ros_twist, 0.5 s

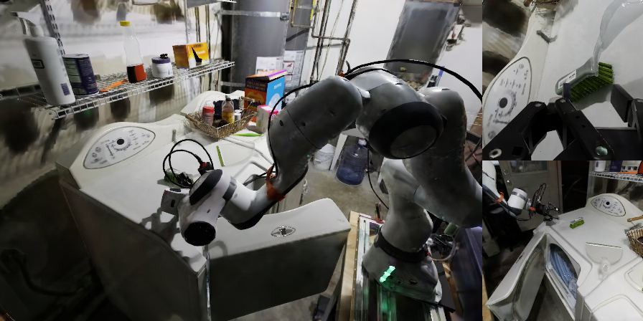R 680 124 87, 62 -73 -28, -52 -12 -85, 48. Camera 245 676 601, 34 -78 -52, -90 -43 6

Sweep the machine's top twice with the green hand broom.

twist: {linear: {x: -0.002, y: 0.004, z: 0.005}, angular: {x: 0.00, y: 0.00, z: 0.00}}
gripper: {position: 0.047}
